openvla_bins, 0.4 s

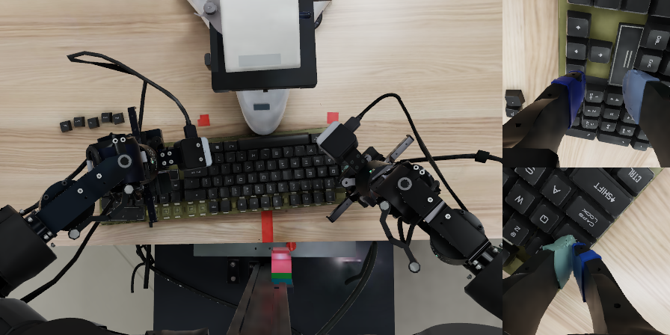R 159 5 810, -14 -13 98, 70 -71 1, 0. L -149 -5 805, 6 0 100, 19 98 -1, 26. Camera 853, -4 -7 -100

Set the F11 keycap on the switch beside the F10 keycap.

128 128 128 128 128 128 0 98 95 134 146 124 116 66
